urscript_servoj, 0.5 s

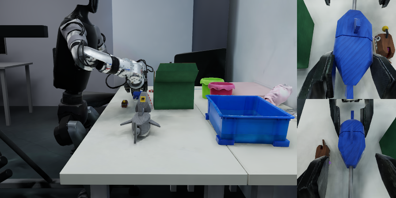R joints -41 -55 50 -4 33 9 50, 230 -33 76, -3 83 -56, 100 2 -2, 61. L joints -27 39 -29 1 -10 11 -60, 234 33 47, 2 -82 -58, -100 -3 0, 41. Camera 307 -1138 272, -2 98 -20, 100 2 0
servoj([-0.7165, -0.9678, 0.8662, -0.0664, 0.5802, 0.1539, 0.8761]) # right
rq_move(61) # right
servoj([-0.4703, 0.6811, -0.5099, 0.0136, -0.1809, 0.1985, -1.0506]) # left
rq_move(123) # left

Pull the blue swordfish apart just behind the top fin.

servoj([-0.7282, -0.8603, 0.9128, -0.0104, 0.5187, 0.1670, 0.8154]) # right
rq_move(59) # right
rq_move(166) # left
